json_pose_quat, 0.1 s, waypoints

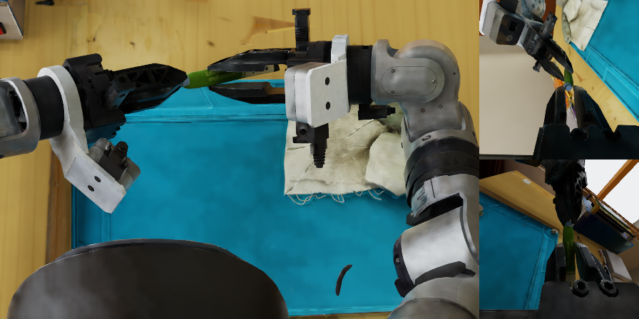R 284 -51 91, 6 96 -27, 85 9 52, 13. L 273 -9 104, 34 -86 -38, -14 35 -92, 10. Camera 2 0 853, 26 -8 -96, -1 -100 8
{"right": {"position": [0.284, -0.051, 0.091], "rotation": [0.273, -0.407, -0.687, -0.537], "gripper": 0.013}, "left": {"position": [0.273, -0.009, 0.104], "rotation": [0.101, -0.156, 0.816, -0.547], "gripper": 0.010}}

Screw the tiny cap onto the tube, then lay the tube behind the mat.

{"right": {"position": [0.286, -0.055, 0.090], "rotation": [0.273, -0.413, -0.685, -0.534], "gripper": 0.000}, "left": {"position": [0.274, -0.005, 0.106], "rotation": [0.105, -0.153, 0.816, -0.547], "gripper": 0.000}}
